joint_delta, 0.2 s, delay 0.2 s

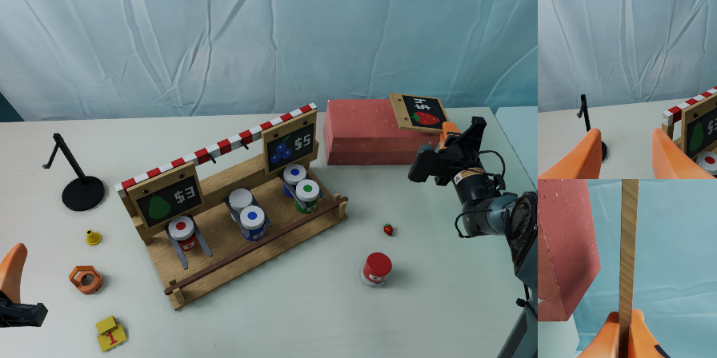R joints -22 124 -58 -21 -55 -72, 530 -431 156, 99 -7 -11, 10 -13 99, 7. L joints -10 22 -17 2 7 -1, 219 269 300, 99 -12 -12, -13 -99 -5, 35. Camera -13 -46 746, 59 -3 -80, -5 -100 0

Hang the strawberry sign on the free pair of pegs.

R554401615569479553493 L437651371441537489499
